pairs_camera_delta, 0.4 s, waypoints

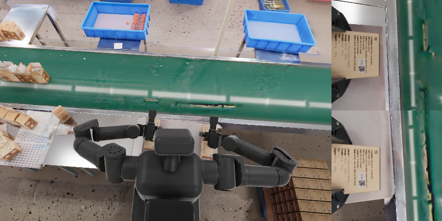R 287 160 1323, 5 0 100, 99 12 -5, 69. L -82 117 1342, 5 -1 100, 99 12 -5, 69. Camera 1343, 1 -49 -87

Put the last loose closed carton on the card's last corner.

R: position x=+0 y=+3 z=+1 rotation rx=-0.4 ry=+0.0 rz=+0.0 grip=-11 | L: position x=+1 y=+0 z=+0 grip=-11
